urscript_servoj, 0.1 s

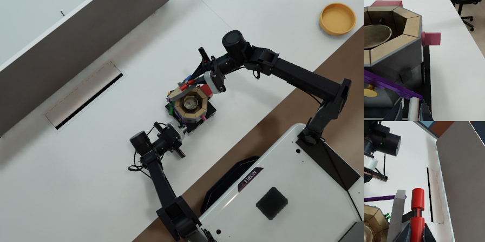R joints 18 100 98 -28 -44 -67, 436 -43 305, 36 85 -38, 77 -5 63, 14. L joints -12 111 72 -26 67 69, 366 68 106, -3 -94 -34, -100 5 -5, 19. Camera 204 200 1200, 17 -13 -98, -69 -73 -2
servoj([0.3129, 1.7516, 1.7176, -0.4909, -0.7713, -1.1720]) # right
rq_move(214) # right
servoj([-0.2036, 1.9415, 1.2596, -0.4461, 1.1723, 1.1999]) # left
rq_move(199) # left

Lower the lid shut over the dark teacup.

rq_move(248) # right
servoj([-0.1812, 1.9399, 1.2802, -0.5350, 1.1820, 1.2595]) # left
rq_move(196) # left
